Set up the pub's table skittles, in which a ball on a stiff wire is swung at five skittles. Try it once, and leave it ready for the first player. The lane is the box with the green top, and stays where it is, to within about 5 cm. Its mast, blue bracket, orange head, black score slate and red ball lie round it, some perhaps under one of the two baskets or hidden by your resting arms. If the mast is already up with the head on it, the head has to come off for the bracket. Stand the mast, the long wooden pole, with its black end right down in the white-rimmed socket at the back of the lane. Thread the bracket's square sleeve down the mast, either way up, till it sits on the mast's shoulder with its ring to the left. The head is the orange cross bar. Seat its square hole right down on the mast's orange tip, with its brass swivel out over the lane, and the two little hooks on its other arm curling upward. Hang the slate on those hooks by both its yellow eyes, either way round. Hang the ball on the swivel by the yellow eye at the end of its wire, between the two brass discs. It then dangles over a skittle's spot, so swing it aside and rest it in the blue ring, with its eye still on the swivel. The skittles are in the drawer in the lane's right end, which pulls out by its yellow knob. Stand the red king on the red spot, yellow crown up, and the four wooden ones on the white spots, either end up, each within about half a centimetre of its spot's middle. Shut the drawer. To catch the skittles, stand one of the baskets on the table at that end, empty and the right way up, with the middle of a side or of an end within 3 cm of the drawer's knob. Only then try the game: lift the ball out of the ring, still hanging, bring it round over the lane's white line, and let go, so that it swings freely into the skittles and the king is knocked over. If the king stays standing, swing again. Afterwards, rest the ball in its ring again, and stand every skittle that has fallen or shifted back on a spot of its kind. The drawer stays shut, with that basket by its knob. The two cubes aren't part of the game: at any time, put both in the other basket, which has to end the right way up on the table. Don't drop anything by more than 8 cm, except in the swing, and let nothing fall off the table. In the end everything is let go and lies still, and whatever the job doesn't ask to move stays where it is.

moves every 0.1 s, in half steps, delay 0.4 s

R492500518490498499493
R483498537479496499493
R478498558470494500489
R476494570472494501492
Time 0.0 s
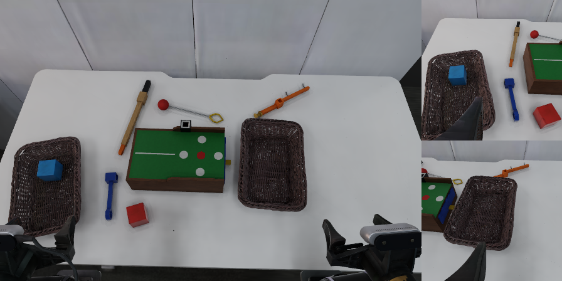C561 R567651286491554584600504508100 L416648288500551586600499501099

R480498578472496503489
R484506583473496506492
R489514587473498506489
R493520590476498509492
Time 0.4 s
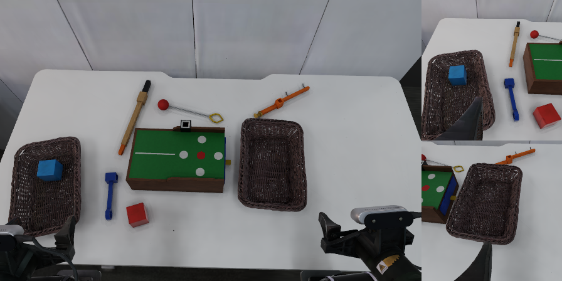C561 R564653292489567573599506509086 L416648288500551586600499501099

R496530592476500509488
R500540593475500511492
R506554593475504511489
R513564591475506513492
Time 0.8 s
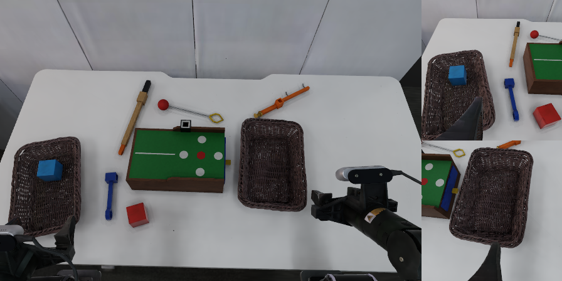C561 R562656303486578561599510509074 L416648288500551586600499501099

R518576589475508513494
R522586584475508513500
R525586574479508512500
R527586564481508513500
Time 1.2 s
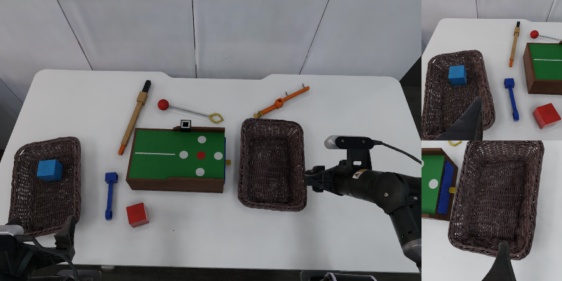C561 R562666319481588544598519504058 L416648288500551586600499501099

R525578551484508509500
R521570543487508508500
R519556532490506505500
R516546527492504504500
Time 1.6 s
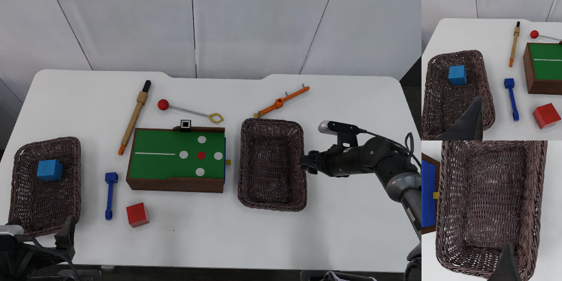C561 R566682330476592530596527495056 L416648288500551586600499501099

R511526518
R508510513
R505500510
R505498510
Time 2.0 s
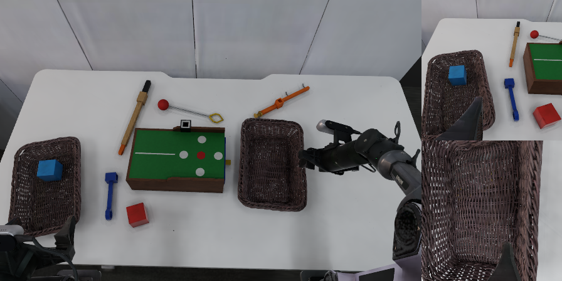C561 R568693334473594522595530489056 L416648288500551586600499501099

R505498510
R506498508
R504500506
R503500503
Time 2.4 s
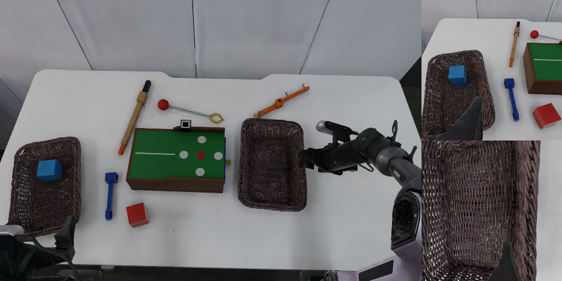C561 R568694335473594522595530489056 L416648288500551586600499501099

hold
hold
hold
hold
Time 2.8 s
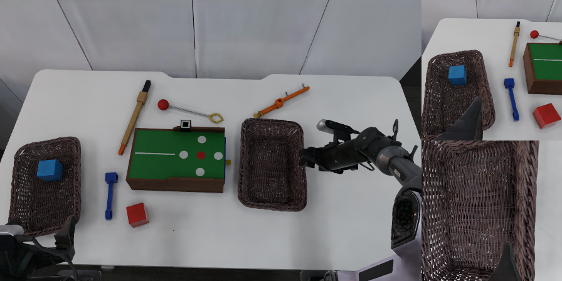C561 R569694335473594522595530489056 L416648288500551586600499501099

R492518504
R486534510501500503500
R483546513
R480548508
R480546504
R484530497
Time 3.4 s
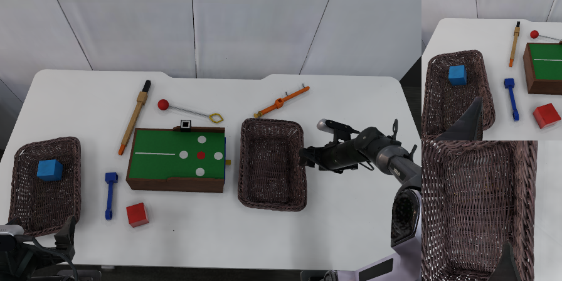C561 R569696337473593524595530488056 L416648288500551586600499501099

R485526495
R485524495
R485524495
R487522494
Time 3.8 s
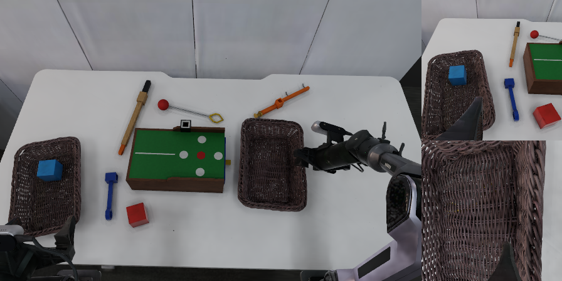C561 R567703340472593524594531488056 L416648288500551586600499501099

R487520494
R487522494
R485522493
R488518492
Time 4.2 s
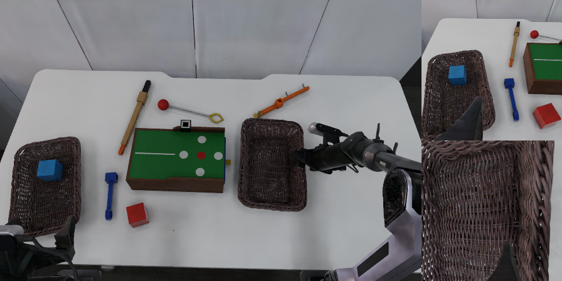C561 R566706340473593525594531488056 L416648288500551586600499501099

R489512490
R491508489
R491506489
R492506487
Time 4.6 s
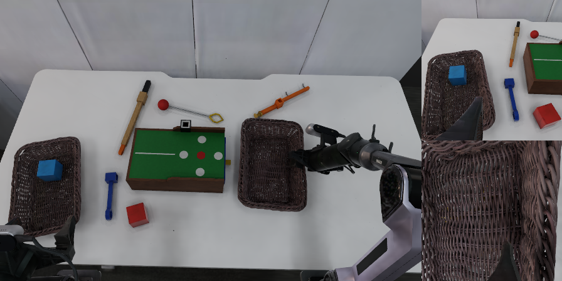C561 R566708341473593525594531488056 L416648288500551586600499501099

R492506487496498501460
R493504489497498501460
R496502494497498501460
R497502497500498500478
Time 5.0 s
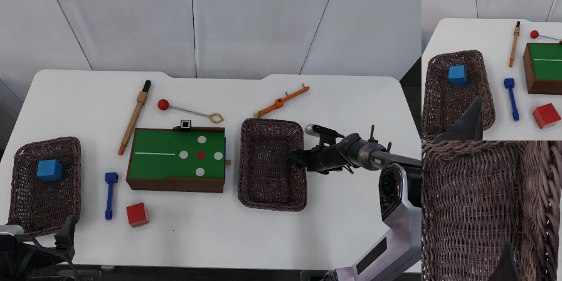C561 R565709341473593525594531488056 L416648288500551586600499501099

R499500497500500500487
R499500497500500500487
R499500497500500500487
hold
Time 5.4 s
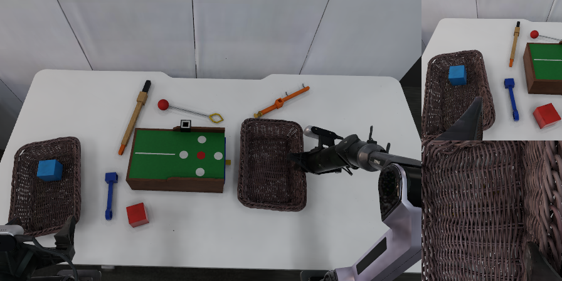C561 R565709340472593524594531489013 L416648288500551586600499501099

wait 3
R498474499 L508494515500506500500
R500448500 L512486532500512500500
R525422506 L524480553499520502500
R550406515505502497490 L534474569499526502500
R584410520508502494490 L546472577502528501500
R612422519511504491490 L553472579502530501500
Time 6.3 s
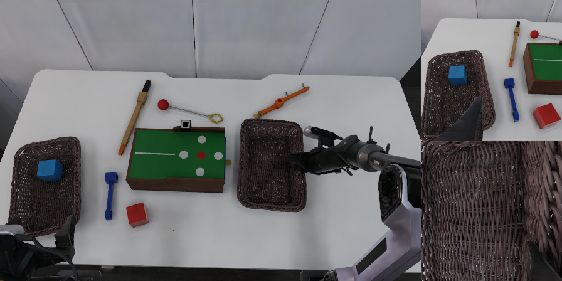C561 R564707339472593523595531489013 L416648289501552586600499500099

R626448509506506494490 L555480574504526501500
R629468499503508497490 L558484566503526499500
R629484487499510502490 L555488555503522499500
R628498478496512505490 L552490547503518499500
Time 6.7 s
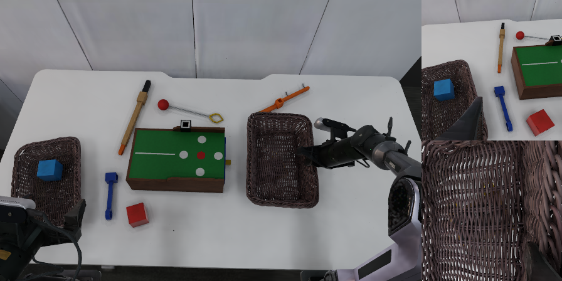C561 R574696340474593524595529490013 L422645300512554583599500485099

R622508470498512506490 L542492538503514499500
R619514467500512506490 L534494531503510499500
R614526463503512503490 L521494520503506499500
R610536461504514501490 L515492511
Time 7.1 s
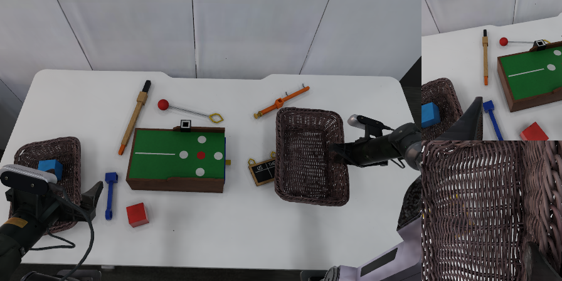C561 R594694337475594524594529484013 L431645309524554581596500472099

R601540458504512499490 L508492507
R596540459507512498490 L506494506
R573542472508510496490 L506492506
R551546486508508496490 L504494506
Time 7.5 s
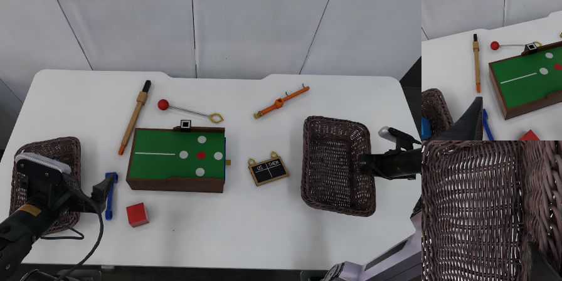C561 R610699331474593524592532479013 L434645312526554580595501468099

R532538500505506497490 L505494504
R516530503 L503496503
R512514502
R510510501
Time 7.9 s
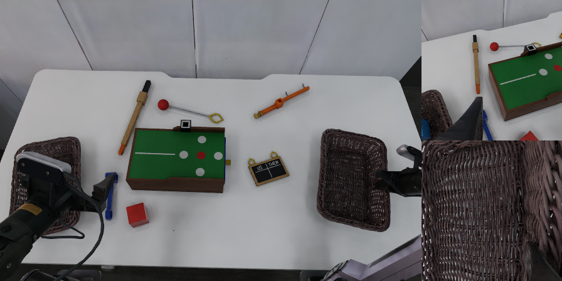C561 R623709323476593527591532474013 L434644313527553580595501468099

R508508501
R509508499
R509508499500504500537
R507508498500502500537
